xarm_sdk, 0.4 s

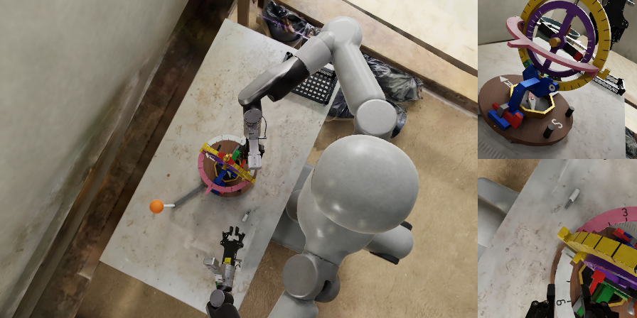R 280 -36 239, -24 48 -85, 89 46 0, 28. L 230 233 129, 24 -91 -33, -83 -37 42, 17. Camera 256 127 1434, 6 -12 -99, -91 -42 0
right.set_servo_cartesian([280.2, -36.1, 239.2, 179.8, -32.2, 117.2])
right.set_gripper_position(342)
left.set_servo_cartesian([229.7, 233.2, 129.3, 128.0, -57.6, -18.4])
left.set_gripper_position(210)

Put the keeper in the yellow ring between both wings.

right.set_servo_cartesian([280.7, -38.3, 244.4, 179.9, -32.5, 117.2])
right.set_gripper_position(331)
left.set_servo_cartesian([190.8, 341.1, 116.2, 150.4, -50.7, -27.5])
left.set_gripper_position(214)
